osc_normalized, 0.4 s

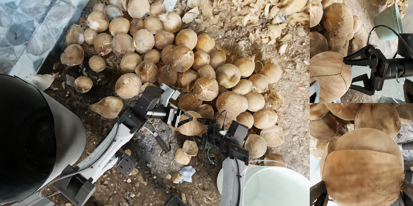R 339 0 236, 2 68 -73, -78 -45 -44, 81. L 329 95 339, 54 -72 -43, -8 -56 83, 98. Camera 200 129 1099, 12 10 -99, 63 -78 0

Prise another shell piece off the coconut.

[0.010, -0.014, 0.003, -0.015, 0.044, -0.053, 0.18, 0.067, -0.093, -0.018, 0.026, -0.112, -0.075, -1.00]
